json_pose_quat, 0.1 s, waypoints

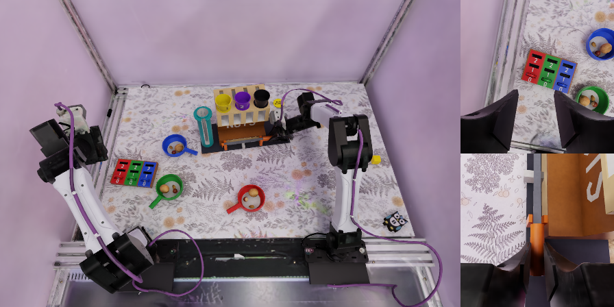R 431 -127 47, -3 86 -51, 98 14 18, 17. L 247 435 261, 75 14 -65, 19 -98 0, 46. Camera -180 15 967, 50 2 -86, 0 -100 -2
{"right": {"position": [0.431, -0.127, 0.047], "rotation": [0.320, -0.536, -0.682, -0.381], "gripper": 0.017}, "left": {"position": [0.247, 0.435, 0.261], "rotation": [0.038, -0.905, -0.085, -0.416], "gripper": 0.046}}

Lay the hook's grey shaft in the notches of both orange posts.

{"right": {"position": [0.431, -0.129, 0.039], "rotation": [0.321, -0.542, -0.679, -0.377], "gripper": 0.000}, "left": {"position": [0.248, 0.434, 0.261], "rotation": [0.038, -0.905, -0.083, -0.417]}}
